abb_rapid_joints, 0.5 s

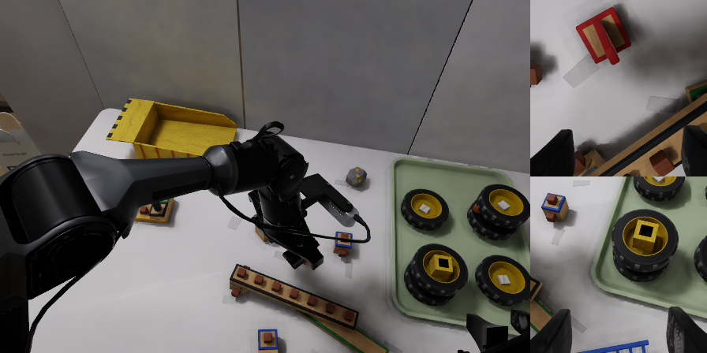R joints 22 36 -27 -7 40 7, 196 -242 215, 67 22 -70, 31 -95 0, 51. L joints -41 116 -85 -4 59 2, 302 28 94, 1 -10 -100, -65 -75 7, 57. Camera -20 -9 693, 61 14 -78, 22 -97 0
T_ROB_R: MoveAbsJ [22.1,35.8,-26.9,-6.7,39.8,7.0], vmax, fine, tool0;
T_ROB_R: g_MoveTo 50.7;
T_ROB_L: MoveAbsJ [-40.8,115.9,-84.5,-4.5,58.6,2.4], vmax, fine, tool0;
T_ROB_L: g_MoveTo 57.0;

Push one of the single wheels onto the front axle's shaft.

T_ROB_R: g_MoveTo 50.5;
T_ROB_L: MoveAbsJ [-43.3,113.4,-81.2,-7.1,56.8,26.0], vmax, fine, tool0;
T_ROB_L: g_MoveTo 57.7;
